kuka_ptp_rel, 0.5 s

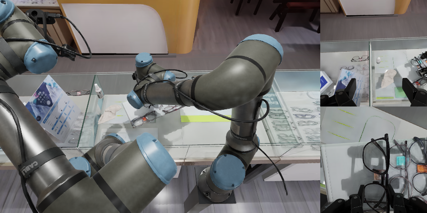R joints -40 -106 -113 -51 92 27, 431 36 53, 0 0 -100, 38 -92 -1, 46. L joints -46 -55 -109 -85 72 42, 380 343 420, 49 -1 -87, -2 -100 0, 88. Camera -196 -28 916, 57 -1 -82, -2 -100 0

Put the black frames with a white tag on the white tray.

R: PTP_REL {A1 -0.02, A2 -2.51, A3 -1.28, A4 3.80, A5 0.00, A6 -0.02}
R: GRIP(6.3)
